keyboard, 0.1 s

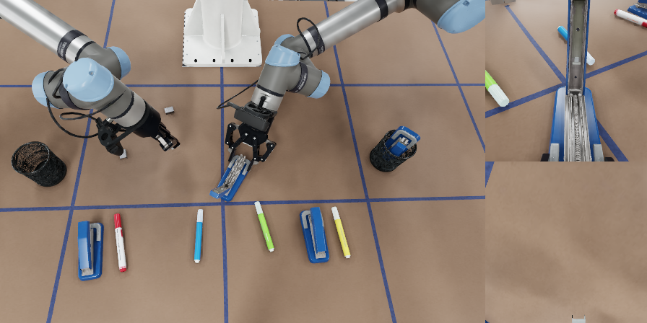R -149 747 400, 39 92 7, -53 16 83, 10. L 33 791 363, -32 71 -62, -88 0 47, 57. Camera 807, 4 91 42, 100 -5 0

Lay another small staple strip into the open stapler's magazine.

R> d26 r2 s6 k1 q5 l1 x10 L> x40
